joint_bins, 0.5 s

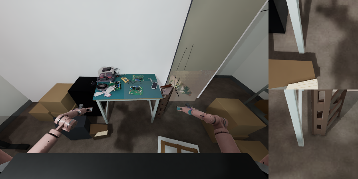R joints -101 85 116 -97 30 44 -16, 584 -450 245, 75 0 -66, 0 -100 0, 81. L joints -81 -99 94 -99 19 44 -26, 575 440 236, 73 0 -68, 2 -100 1, 81. Torso joints 352. Base. Camera 58 -2 962, 73 0 -68, 0 -100 0

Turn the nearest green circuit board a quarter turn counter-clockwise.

128 128 128 128 128 128 128 255 128 128 128 128 128 128 128 253 128 147 125 134
